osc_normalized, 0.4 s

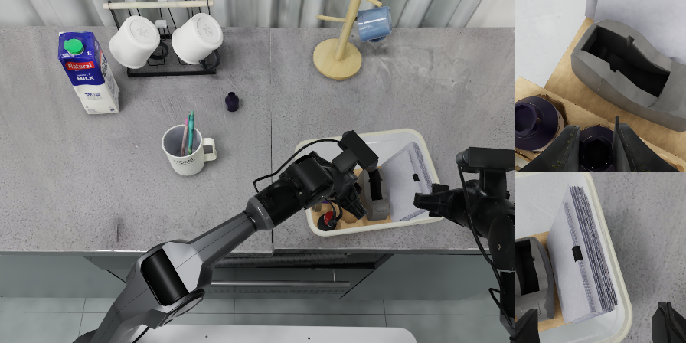R 269 -321 222, 61 -6 -79, -8 -100 1, 60. L 334 -175 101, 34 -48 -81, -81 -58 1, 17. Camera -3 8 849, 44 0 -90, 1 -100 1

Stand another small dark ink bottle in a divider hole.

[0.000, 0.000, 0.000, 0.000, 0.000, 0.000, -0.18, -0.003, -0.003, 0.017, -0.013, -0.003, 0.000, 0.40]
